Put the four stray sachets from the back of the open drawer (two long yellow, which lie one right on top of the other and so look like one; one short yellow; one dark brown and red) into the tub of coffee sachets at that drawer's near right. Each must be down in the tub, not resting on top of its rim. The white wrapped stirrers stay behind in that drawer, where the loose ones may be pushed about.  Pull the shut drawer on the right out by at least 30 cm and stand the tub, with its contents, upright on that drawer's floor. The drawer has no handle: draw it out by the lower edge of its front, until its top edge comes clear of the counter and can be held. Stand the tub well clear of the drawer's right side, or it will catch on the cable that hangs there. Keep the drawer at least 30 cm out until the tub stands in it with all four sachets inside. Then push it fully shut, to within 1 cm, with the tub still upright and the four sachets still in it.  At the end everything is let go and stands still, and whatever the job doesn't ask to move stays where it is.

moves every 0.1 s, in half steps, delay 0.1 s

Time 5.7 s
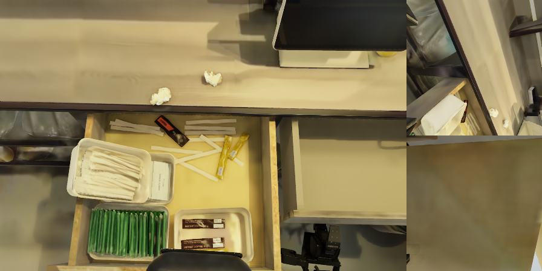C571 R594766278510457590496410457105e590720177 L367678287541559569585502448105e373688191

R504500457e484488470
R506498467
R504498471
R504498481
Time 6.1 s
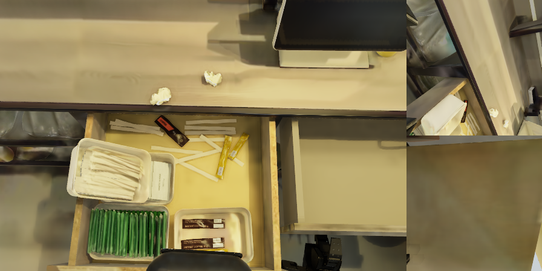C571 R594766270509458590496409458105e588718172 L367678287541559569585502448105e373688191

R503498492
R504498497
R504498497
R504498497
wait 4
R502512502
R503526504
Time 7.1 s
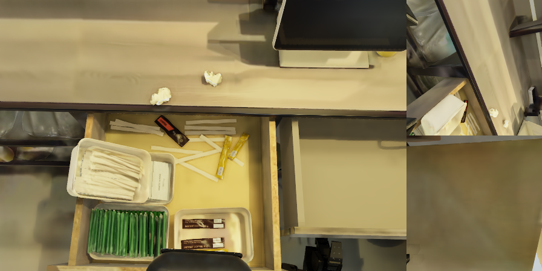C571 R595766269510457590495410457105e588717171 L367678287541559569585502448105e373688191

R500536500496500501500
R495538493
R493526465492498501500e486496484
R492516441488496502500e489476463
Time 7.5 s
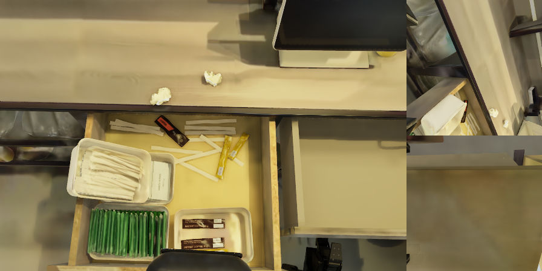C571 R596771267510458590494409458105e587719173 L367678287541559569585502448105e373688191

R496506428484494502500
R497496430484492502500
R496464456486490500500
R497438476488490500500e515426448
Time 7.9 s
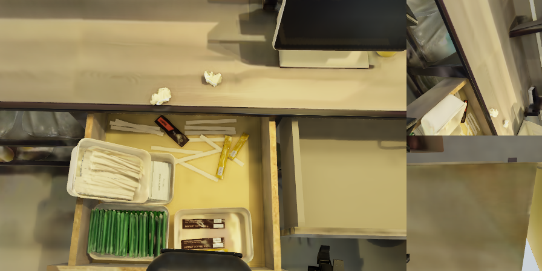C571 R596770255507465594496406465105e588711165 L367678287541559569585502448105e373688191

R498400488488488498500e523398444
R502380486485486496500
R500366484483482494500
R498366482483480494500
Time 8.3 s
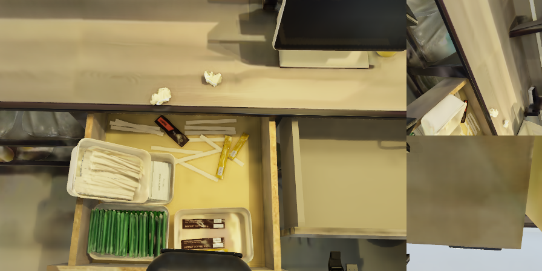C571 R596749253499473596497404473105e593690155 L367678287541559569585502448105e373688191

R496366482483480496500
R498368484481482494500
R488374500477480493500
R480380513475480491500
